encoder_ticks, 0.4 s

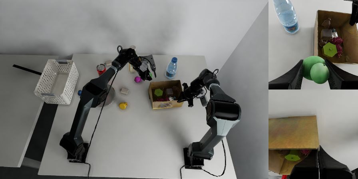R joints -8 101 -65 28 68 63, 287 -244 92, -8 42 -90, -99 -12 3, 3. L joints -30 136 -130 -32 71 53, 420 -61 141, 3 -58 -81, -98 -18 9, 44. Camera -167 -8 939, 52 3 -85, 5 -100 -1
1955,3199,1313,2362,2817,2767,3,1703,3592,565,1684,2854,2646,44

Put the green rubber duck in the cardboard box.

1955,3199,1313,2362,2817,2767,0,1673,3607,550,1661,2829,2689,0
